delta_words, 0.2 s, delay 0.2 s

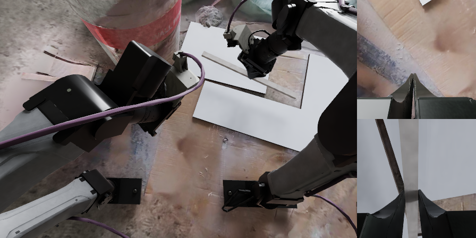R 232 514 318, -27 95 16, 47 -2 88, 18. L -54 430 137, 37 87 32, 65 0 -76, 0. Camera 591, -2 95 30, 100 2 0

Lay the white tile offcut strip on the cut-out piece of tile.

R left 29 down 9 away 45 tipnear 2 cw 1 tipright 1 close 18 L right 0
